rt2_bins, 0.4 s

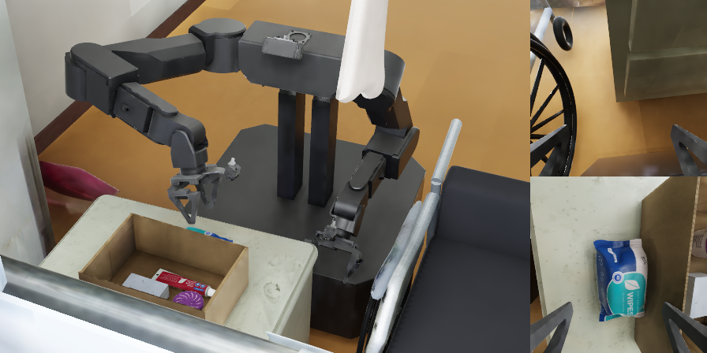R 565 -55 99, 28 26 -92, 96 -1 29, 89. L 348 174 -198, 76 -7 -65, -9 -100 0, 99. Base. Camera 1780 564 1230, -74 -29 -61, -36 93 0

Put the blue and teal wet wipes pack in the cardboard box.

0 133 125 109 127 126 128 26 128 128 128 128 128 128 3 128 128 128
